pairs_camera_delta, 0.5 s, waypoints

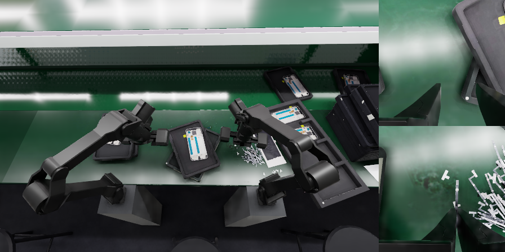R 218 82 844, 2 49 87, 98 17 -12, 0. L -147 62 786, 26 29 92, 96 1 -27, 31. Camera 838, -3 -51 -86

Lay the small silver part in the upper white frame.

R: position x=-14 y=-9 z=-8 rotation rx=+0.1 ry=-0.6 rz=-0.9 | L: position x=+0 y=+0 z=+0 grip=+1
